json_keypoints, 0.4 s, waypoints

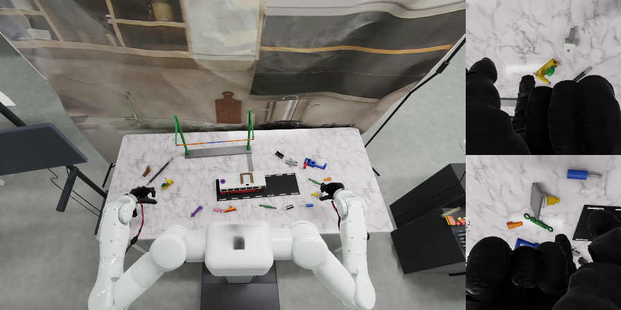R 305 -437 170, -3 47 -88, -88 41 24, 36, tips -5 -138 202, -11 -172 191, -12 -132 120, 20 -127 119, 24 -145 107. L 297 423 185, -3 -63 -78, 86 38 -34, 36, tips -20 135 211, -11 174 197, -15 134 118, 3 130 109, 11 131 104. Camera -185 2 1382, 52 1 -85, -2 -100 -2
{"right": {"points": [308.2, -492.9, 275.9, 329.7, -448.1, 163.1, 280.1, -424.9, 177.0], "thumb": [-5.3, -137.8, 201.6], "index": [-10.6, -171.9, 191.0], "middle": [-11.7, -132.1, 120.2], "ring": [20.0, -127.1, 119.4], "little": [24.1, -144.6, 107.1]}, "left": {"points": [300.6, 497.9, 278.3, 321.0, 433.5, 175.2, 272.6, 411.8, 194.5], "thumb": [-19.8, 134.7, 211.0], "index": [-10.8, 174.2, 196.5], "middle": [-14.8, 134.4, 118.0], "ring": [3.3, 130.2, 109.5], "little": [11.1, 131.3, 104.3]}}

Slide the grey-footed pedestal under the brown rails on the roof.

{"right": {"points": [324.5, -454.2, 254.2, 349.1, -448.8, 133.6, 297.8, -427.2, 137.0], "thumb": [-5.3, -137.7, 201.6]}, "left": {"points": [300.5, 498.0, 278.2, 320.7, 433.3, 175.3, 272.8, 412.0, 194.4], "thumb": [-19.9, 134.6, 211.1]}}
